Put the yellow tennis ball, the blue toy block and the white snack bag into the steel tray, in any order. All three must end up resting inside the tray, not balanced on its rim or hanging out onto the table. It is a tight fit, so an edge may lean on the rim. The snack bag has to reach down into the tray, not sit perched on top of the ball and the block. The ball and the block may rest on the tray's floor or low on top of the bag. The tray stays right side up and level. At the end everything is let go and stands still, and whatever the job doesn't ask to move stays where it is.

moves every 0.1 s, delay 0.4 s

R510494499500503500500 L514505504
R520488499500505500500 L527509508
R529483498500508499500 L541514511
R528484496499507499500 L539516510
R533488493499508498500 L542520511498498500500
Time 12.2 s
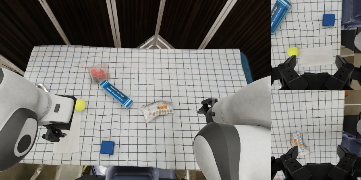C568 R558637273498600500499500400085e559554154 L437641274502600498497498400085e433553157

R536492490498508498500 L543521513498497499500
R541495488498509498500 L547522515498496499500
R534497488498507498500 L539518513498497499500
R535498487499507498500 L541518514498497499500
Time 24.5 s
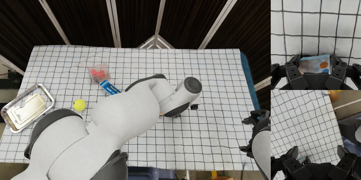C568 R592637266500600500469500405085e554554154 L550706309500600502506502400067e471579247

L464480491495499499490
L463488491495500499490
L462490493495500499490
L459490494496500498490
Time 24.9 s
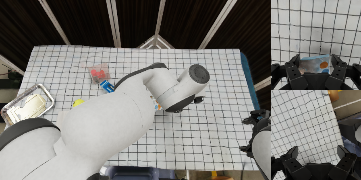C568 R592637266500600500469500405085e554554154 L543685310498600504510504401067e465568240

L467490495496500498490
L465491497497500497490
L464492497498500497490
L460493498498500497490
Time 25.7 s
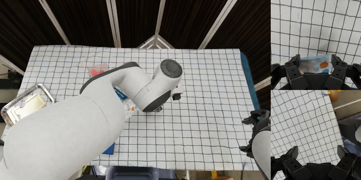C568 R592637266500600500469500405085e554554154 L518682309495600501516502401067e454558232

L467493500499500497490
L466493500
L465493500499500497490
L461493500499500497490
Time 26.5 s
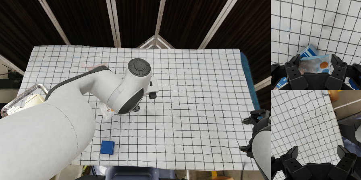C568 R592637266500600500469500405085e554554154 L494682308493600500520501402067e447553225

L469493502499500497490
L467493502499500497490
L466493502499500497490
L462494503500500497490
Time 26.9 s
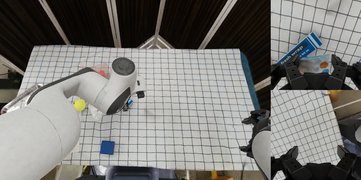C568 R592637266500600500469500405085e554554154 L482681308492600499523501403067e444551221

L470494503500500497490
L467494504500500497490
L466493504500500497490
L461493504500500497490
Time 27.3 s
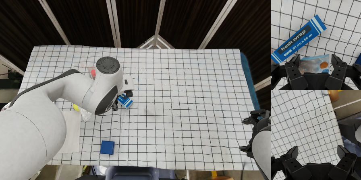C568 R592637266500600500469500405085e554554154 L469681308491600498525501403067e441550219

L468493504500500497490
L466493504
L465493505500500497490
L461494506
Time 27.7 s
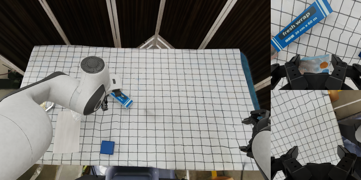C568 R592637266500600500469500405085e554554154 L458681308491600498528501404067e439549217

L468494506
L466494506500500498490
L464494506
L460494506500500498490
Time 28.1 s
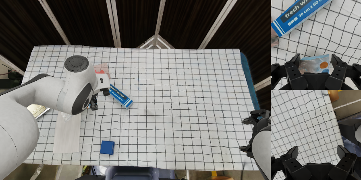C568 R592637266500600500469500405085e554554154 L445681308491600497530500405067e437549216

L466494506
L463494506501501498490
L462494507501501499490
L458494507501501499490
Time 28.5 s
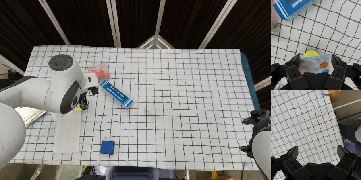C568 R592637266500600500469500405085e554554154 L434681308491600497533500406067e434548215

L465494507
L462494508501501499490
L459494509501501500490
L455494511500501500490
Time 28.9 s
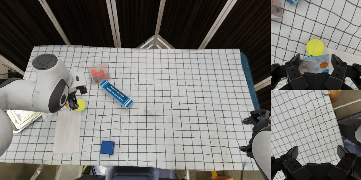C568 R592637266500600500469500405085e554554154 L422681308491600496535499406067e432548215

L461494512
L459495514500502500490
L456496515500501501490
L451497516
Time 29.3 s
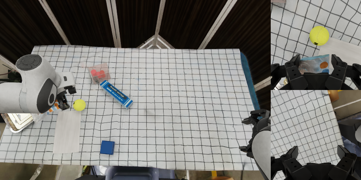C568 R592637266500600500469500405085e554554154 L411681306492600496538500408067e430548215

L458499516
L455501517499502501490
L453503518498501501490
L449503519
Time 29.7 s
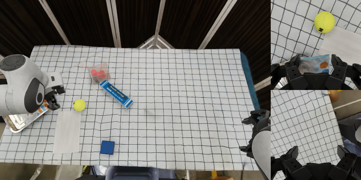C568 R592637266500600500469500405085e554554154 L400680306491600497540501409067e428548215

L456503518
L454506518498502500490
L452508517498501500490
L448510517
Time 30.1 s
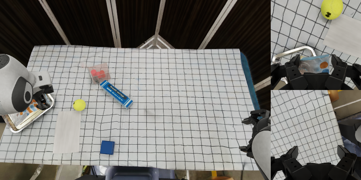C568 R592637266500600500469500405085e554554154 L388679305491600497543501410067e426549216

L456510517498501500490
L457517518
L459523519499500500490
L459528520
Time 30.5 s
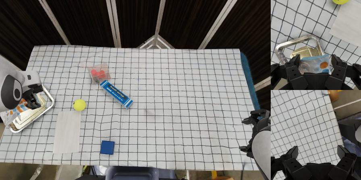C568 R592637266500600500469500405085e554554154 L376680306490599496544501410067e423551219

L464526519
L471529519499501499490
L479528519
L484527519
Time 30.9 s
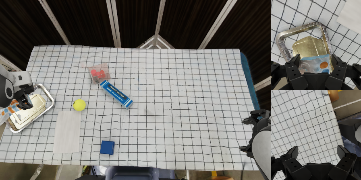C568 R592637266500600500469500405085e554554154 L365683305488599495546501411067e419553224

L487525519500501498490
L488521518
L488518517
L488515517
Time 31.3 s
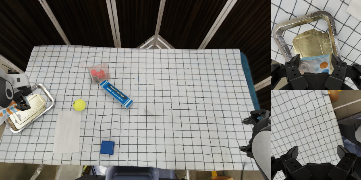C568 R592637266500600500469500405085e554554154 L358690305487599493548500412067e416557231

L489514516
L489514516
L489514516501501498490
L490512516
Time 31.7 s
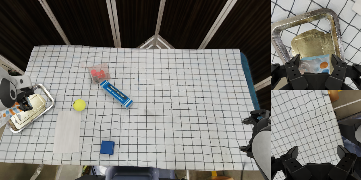C568 R592637266500600500469500405085e554554154 L357696306487599493548500412067e414560234

L491510516
L491508517
L492506517
L492505516
